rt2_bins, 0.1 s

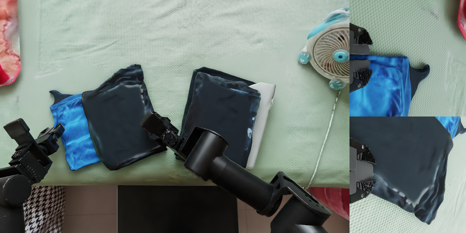R 383 97 31, 45 50 -74, 74 -67 0, 0. L 358 463 30, 50 19 -84, 35 -94 0, 9. Camera 299 -13 871, 11 1 -99, -3 -100 -1

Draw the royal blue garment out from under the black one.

0 128 128 128 128 128 128 255 128 128 128 128 128 128 255
